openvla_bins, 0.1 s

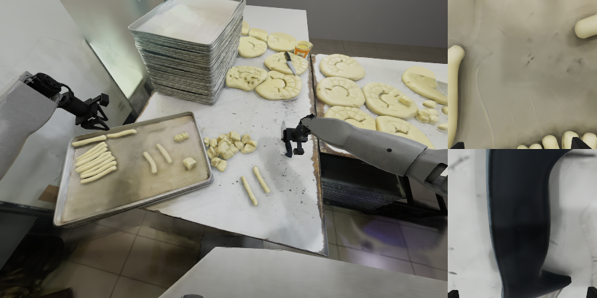R 366 -51 863, 1 26 97, -100 -4 2, 66. L -501 -107 659, 25 39 88, 39 79 -46, 56. Base. Head 2 60. Camera 765, 0 -50 -87

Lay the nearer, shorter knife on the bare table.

128 130 131 128 129 128 190 128 128 128 128 128 128 162 128 128 128 128 128
